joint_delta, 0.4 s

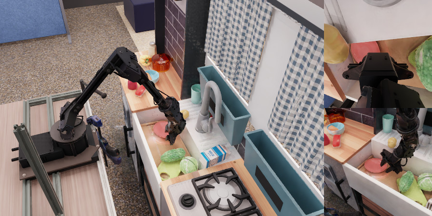R joints -9 41 18 39 42 -27, 325 16 -50, 0 42 -91, -24 -88 -41, 23. Camera 55 -650 742, 25 69 -68, 94 -34 0

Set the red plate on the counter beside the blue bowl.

R508502494502507498499
